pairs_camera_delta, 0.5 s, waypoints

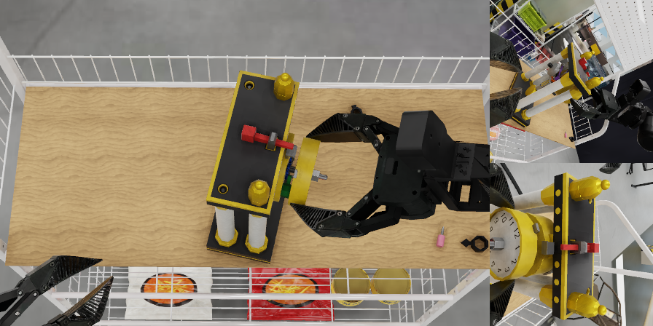R 60 11 922, -84 -3 54, 24 -92 31, 81. L -162 122 850, 76 -51 40, 50 86 14, 20. Camera 1025, 0 -35 -94

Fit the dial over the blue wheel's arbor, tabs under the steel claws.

R: position x=-9 y=-2 z=+0 rotation rx=+0.1 ry=-0.1 rz=-0.1 grip=-41 | L: position x=+0 y=+0 z=+0 rotation rx=+0.0 ry=+0.0 rz=+0.0 grip=+1
